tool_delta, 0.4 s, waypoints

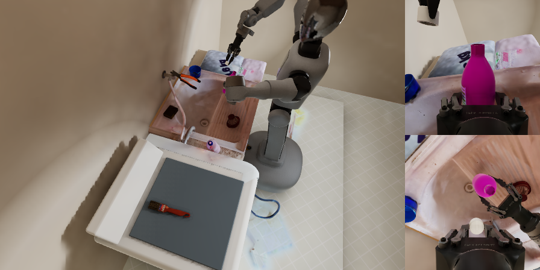R 173 1025 1262, -39 83 -40, 54 -15 -83, 29. L 199 1179 1221, 2 51 86, 95 26 -17, 63. Camera 1261, 0 84 55, 100 0 0

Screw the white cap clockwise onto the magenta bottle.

R500500518500500500488 L464428481512486510487
